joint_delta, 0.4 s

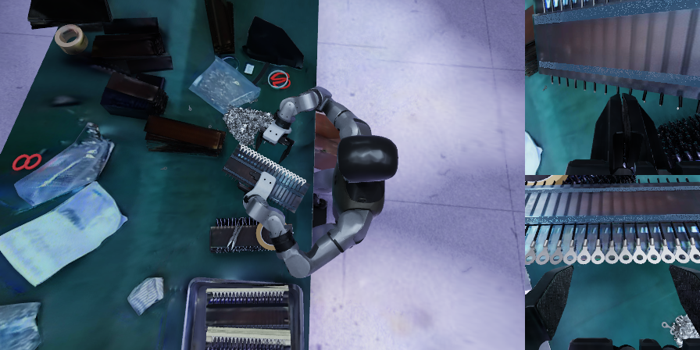R joints -50 -56 -3 -34 51 88 45, 264 -83 204, 33 68 -65, 90 -44 -1, 81. L joints -77 55 -43 -13 -7 33 -75, 314 35 191, 24 -52 -82, -85 30 -44, 0. Camera 243 301 1208, 3 -30 -95, -100 -10 -1

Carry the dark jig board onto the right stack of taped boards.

R431580537516527544430501 L522560516489446414516500
